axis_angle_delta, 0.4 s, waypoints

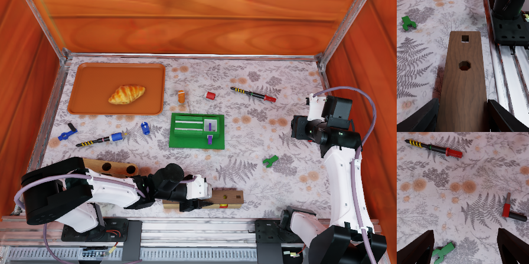R 299 -345 202, 64 0 -76, -1 -100 -1, 60. L 96 -53 79, 1 -87 -49, -100 -1 -1, 42. Camera -146 5 957, 48 -2 -88, 0 -100 3

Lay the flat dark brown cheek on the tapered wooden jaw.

right position: 0.0 0.0 0.0; rotation: 0.29 -0.66 0.69 0.1; gripper: 6.0
left position: 0.0 0.1 -0.5; rotation: 0.68 0.71 0.19 0.9; gripper: 0.0
